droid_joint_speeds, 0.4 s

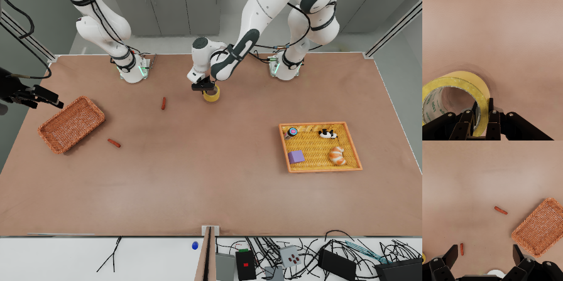R joints 1 0 -1 -88 2 84 1, 532 -519 467, -8 3 -100, -3 -100 -2, 89. L joints -47 28 -26 -119 21 143 -87, 184 -27 58, 0 0 -100, 2 -100 0, 19. Camera 822 25 938, -33 -1 -94, 0 100 -1

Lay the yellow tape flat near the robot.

[0.00, 0.00, 0.00, 0.00, 0.00, 0.00, 0.00, 0.01, -0.03, 0.06, 0.03, 0.02, 0.04, 0.04, -0.03, 1.00]
